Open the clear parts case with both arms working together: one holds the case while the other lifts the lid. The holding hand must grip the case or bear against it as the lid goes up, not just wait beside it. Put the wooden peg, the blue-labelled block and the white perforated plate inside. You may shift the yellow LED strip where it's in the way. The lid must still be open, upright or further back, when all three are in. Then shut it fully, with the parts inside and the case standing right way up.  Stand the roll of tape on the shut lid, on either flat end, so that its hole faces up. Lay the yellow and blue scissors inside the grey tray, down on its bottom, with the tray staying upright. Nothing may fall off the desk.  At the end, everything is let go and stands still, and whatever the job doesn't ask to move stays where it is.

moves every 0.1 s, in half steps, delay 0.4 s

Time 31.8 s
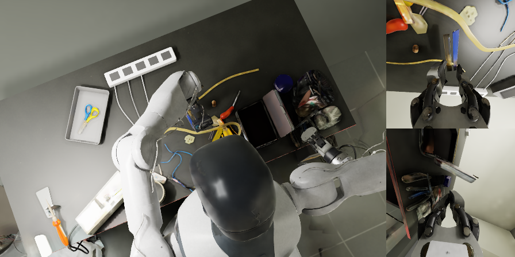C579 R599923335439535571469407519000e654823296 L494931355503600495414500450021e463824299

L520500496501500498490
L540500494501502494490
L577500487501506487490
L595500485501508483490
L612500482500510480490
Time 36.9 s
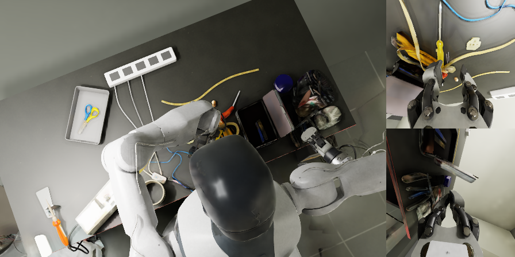C579 R599923335439535571469407519000e654823296 L508934332505600499409505542038e453825297

L488536492
L498518499
L501508498
hold
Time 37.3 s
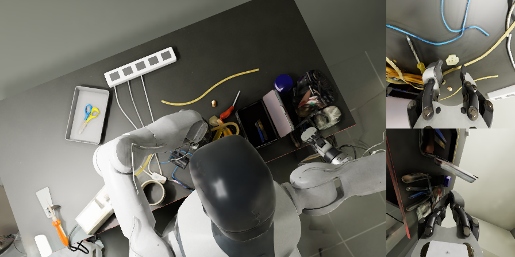C579 R599923335439535571469407519000e654823296 L497943329500600500413499549038e450825296

hold
hold
L503504497
L504508495498502499500
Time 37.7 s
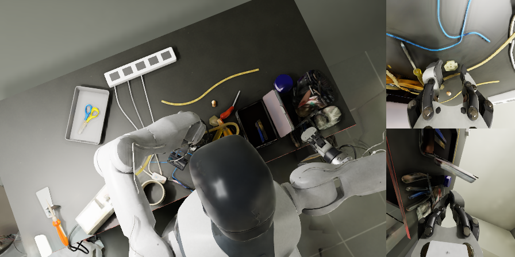C579 R599923335439535571469407519000e654823296 L496945329500600500413499549038e450827296

L503510497
L500510500
L498508499
L499508497
L501508498
L501510498
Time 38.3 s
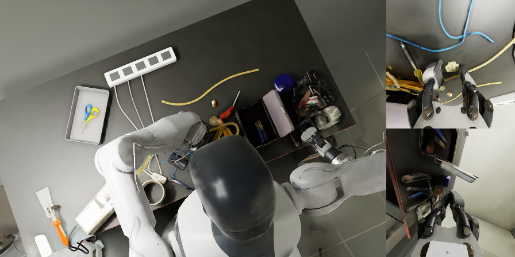C579 R599923335439535571469407519000e654823296 L497947329500600500413500550038e451828297

L500510500
L501508498
L499504497500500500494e500502500
L499504497500500500494
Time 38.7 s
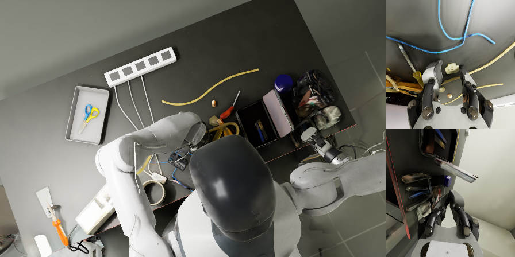C579 R599923335439535571469407519000e654823296 L497948329500600500413500550038e451829297

L497504497500500500488
L495504497499500502488
L495504497499500502488
L494504499499500502488
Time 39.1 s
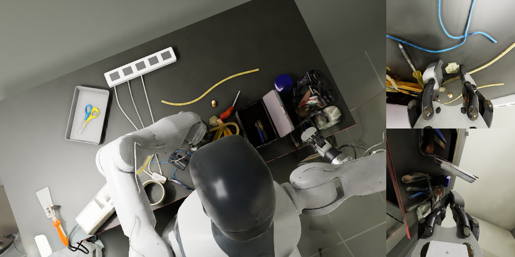C579 R599923335439535571469407519000e654823296 L498948329501600500413501550034e451829297

L494504499499500502494
L495504497499500502494
L493490492500500500494
L492482490500500500504
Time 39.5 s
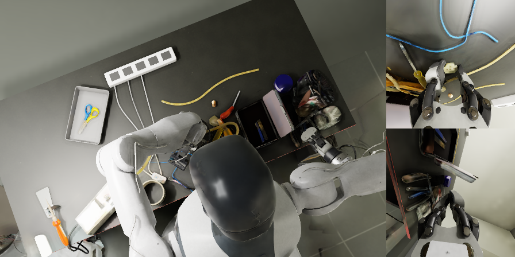C579 R599923335439535571469407519000e654823296 L498948329501600500414501550026e451829297

L493462492
L498450495
L501430498
L502418501
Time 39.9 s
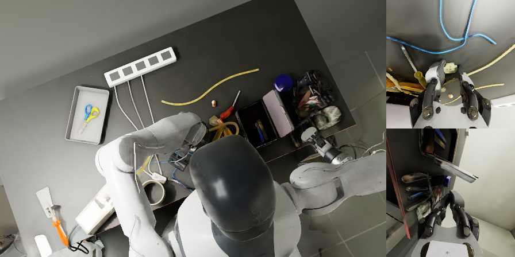C579 R599923335439535571469407519000e654823296 L497947328500600499414501550026e450827296

L502444505
L500482504
hold
L500502500
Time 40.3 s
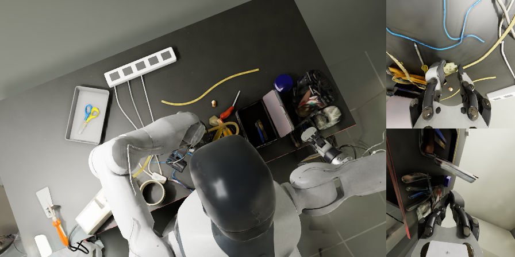C579 R599923335439535571469407519000e654823296 L496935327500600499414501550026e447820295

L500500500
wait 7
L518500508502492496500
L537500515503484493500
L570500526504474486500
L590498533506466483500
L603498539505460480500
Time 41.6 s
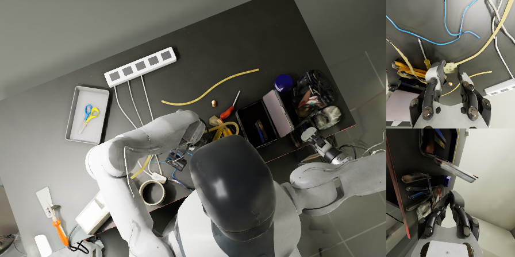C579 R599923335439535571469407519000e654823296 L497932328501600500412501548026e447818294

L608498539506458478500
L609500540506458478500
L611500536506458478500
L613498537506458478500
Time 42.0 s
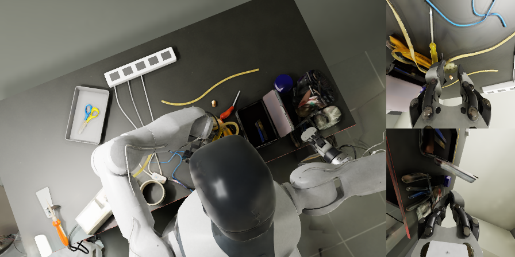C579 R599923335439535571469407519000e654823296 L512932335511599506404509526026e450825296

L614498535506458478500e557560506
L611500536506458478500e562554504
L607500536506458478500
L583518525503468484500
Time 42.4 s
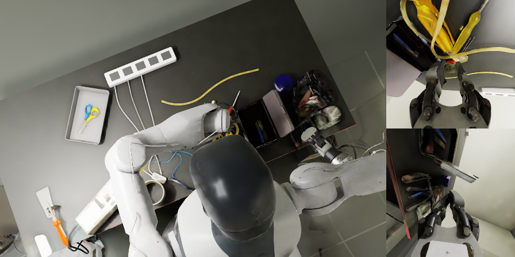C579 R599923335439535571469407519000e654823296 L532932344521596517402522496026e457838298

L565538512500480487500e558538494
L535548505499490493500e543514498
L514548504
L502538501
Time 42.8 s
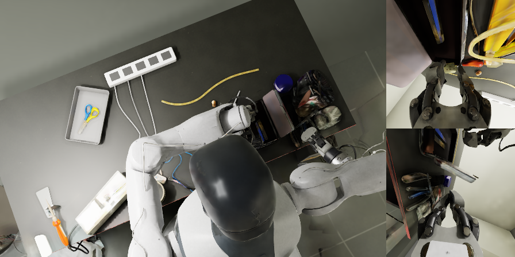C579 R599923335439535571469407519000e654823296 L552932352527592528411535471026e468849298

L503524497
L503510497
L503504497
L504502500500502500514
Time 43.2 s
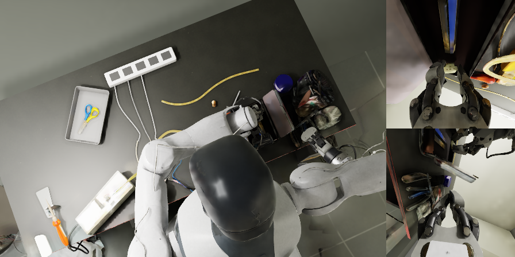C579 R599923335439535571469407519000e654823296 L556941353528591529414538467026e475853297

L504502500500502500507
hold
hold
hold
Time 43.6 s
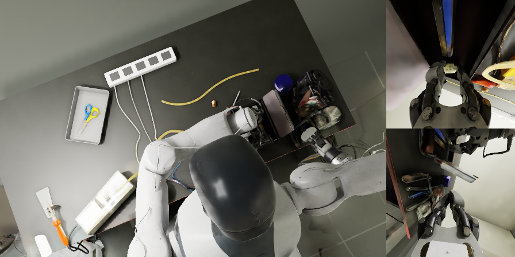C579 R599923335439535571469407519000e654823296 L556942352528591529413537467028e476854297

hold
hold
L500472500
L500444500
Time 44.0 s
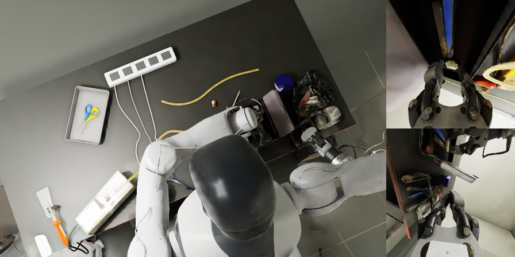C579 R599923335439535571469407519000e654823296 L557942352529591529413537467033e475853297

L501438503
L498450504e490454511
L497474501e498464508
L493490506
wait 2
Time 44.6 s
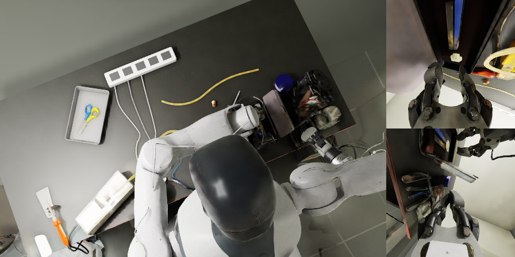C579 R599923335439535571469407519000e654823296 L557932352529591528414538467033e474850298

hold
L480502506498504508500
L458504514496508514500
L427504530495514524500
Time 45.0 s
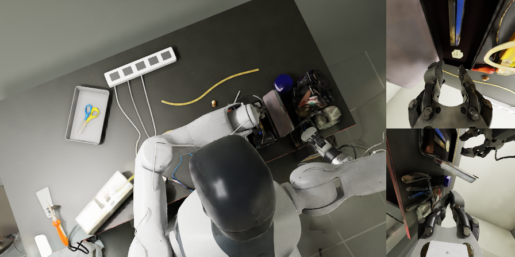C579 R599923335439535571469407519000e654823296 L557931353528591529413537467033e474845299

L408504537495516531500
L398504543496518533500
L398504543496520533500e535454501
L403514543497516530500e531476499
L409522539499512526500
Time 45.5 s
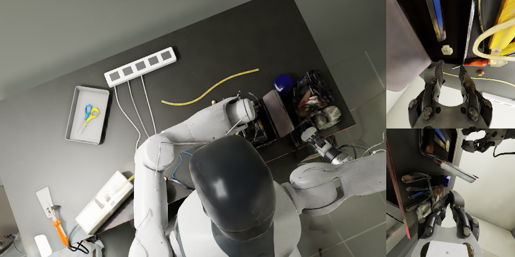C579 R599923335439535571469407519000e654823296 L544932356518596522406523475033e476839300

L435528525500506515500
L460528515498502508500
L483518503
L495506502e494512499
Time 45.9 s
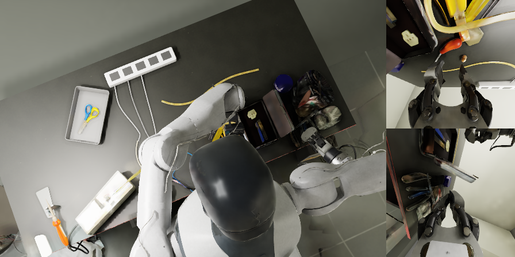C579 R599923335439535571469407519000e654823296 L526935363501598517401503486033e480834300

Le491508500
hold
hold
hold
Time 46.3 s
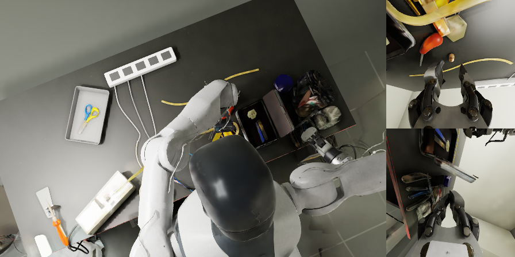C579 R599923335439535571469407519000e654823296 L521938365497598517401499488033e481836300

hold
hold
hold
hold
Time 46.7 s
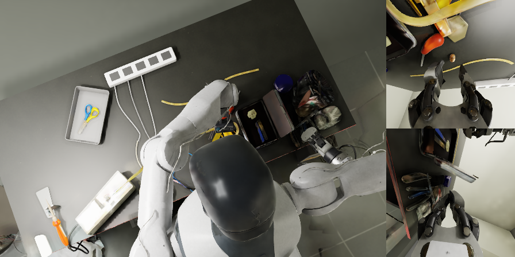C579 R599923335439535571469407519000e654823296 L521939365498599517401500487033e481837300

hold
L500526500501502498494
L499550502501504498494
L499550497
L502534496
L503516497
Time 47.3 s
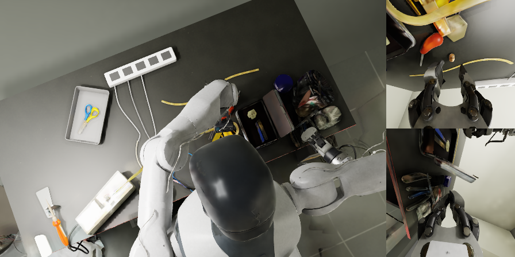C579 R599923335439535571469407519000e654823296 L521940366498598517401500488031e481838300

L503506499e496514498
L504500500500502500473e496510498
L505502498499500497473
L503500499500500500485
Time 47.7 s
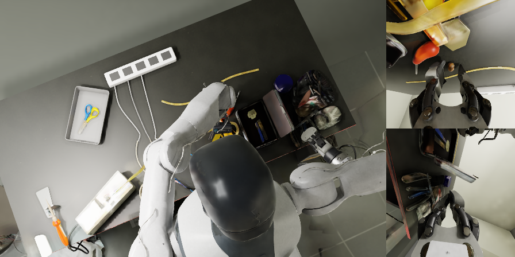C579 R599923335439535571469407519000e654823296 L520947365498599517401500488027e482844299

L500500500500500500488
L500500500500500500488
L500500500500500500488
L500482500
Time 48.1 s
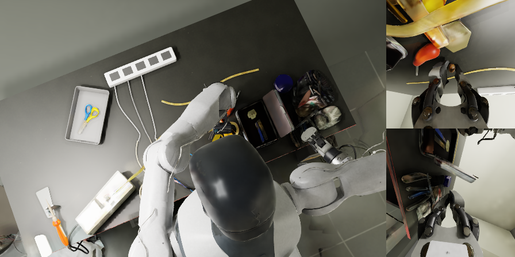C579 R599923335439535571469407519000e654823296 L521947365499599517401501489013e482845299

L500462500
L501436503
L499422502
L501446503
L498478504
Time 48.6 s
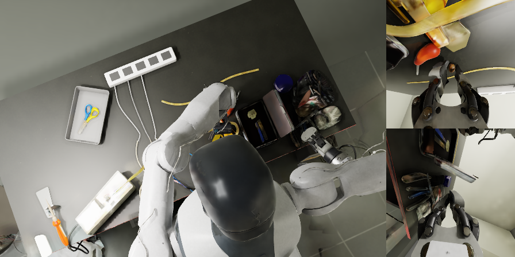C579 R599923335439535571469407519000e654823296 L521944365498599517401500489013e480842300

L501498498
hold
hold
L522498495503496495490
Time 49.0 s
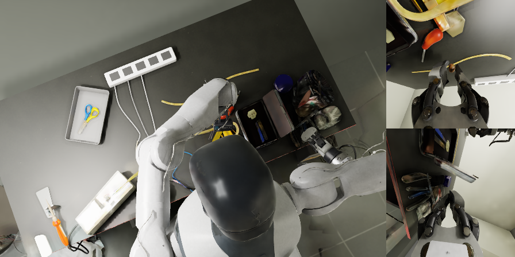C579 R599923335439535571469407519000e654823296 L521934365499598517401500489013e477835301

L544496490502492490490
L575496480502488481490
L596496478505486476490
L610496472505484471490
L610494472505484471490
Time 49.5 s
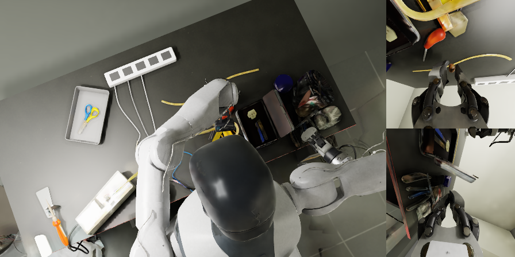C579 R599923335439535571469407519000e654823296 L524934365501598518401504486013e477836301

L611494470505484471490
L612494468505482471490
L595516471502488477490
L573536476501492483490e536536488
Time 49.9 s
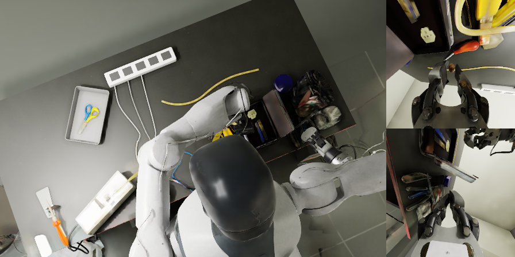C579 R599923335439535571469407519000e654823296 L544933361516596524406522475013e478842300

L536548488501496494490e533522491
L512550492
L503536499
L504524495
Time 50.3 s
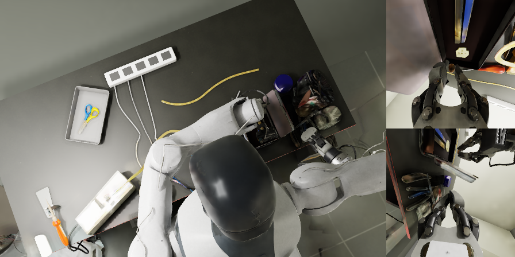C579 R599923335439535571469407519000e654823296 L562935357528591529413538467013e481851298

L506510496
L503504497
L503500499499500497514
L501500498498500499507
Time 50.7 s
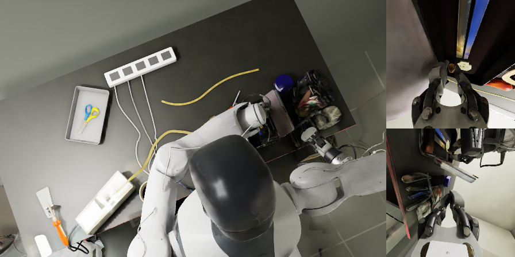C579 R599923335439535571469407519000e654823296 L563942356528591530413537468013e485857295

L500500500500500500505
hold
hold
hold
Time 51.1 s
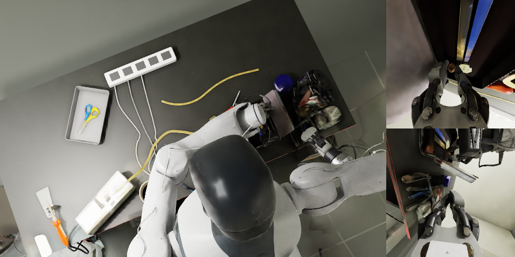C579 R599923335439535571469407519000e654823296 L564943356529591529413538467021e485859295

L501472498
L501446498
L501440503e483460517
L497450505e488458516
L495474506
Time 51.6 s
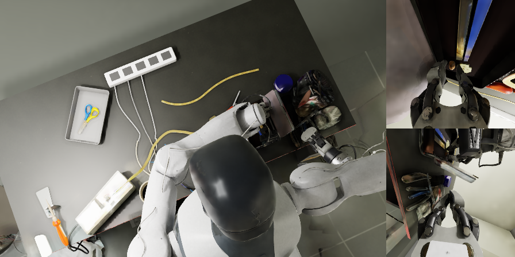C579 R599923335439535571469407519000e654823296 L564941355528592529413537467020e484857295

L493492506
L495500502
L495500502
L497502501
